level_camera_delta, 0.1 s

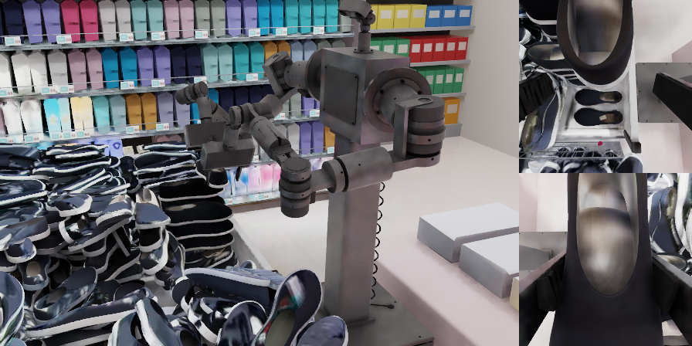R -164 637 1786, 16 88 -45, -95 0 -33, 53. L -125 637 1690, -17 86 49, 94 0 34, 96. Camera 1068, 0 34 94, 100 0 0

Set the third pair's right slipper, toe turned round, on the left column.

R493500500500510500459 L509500493498491499501
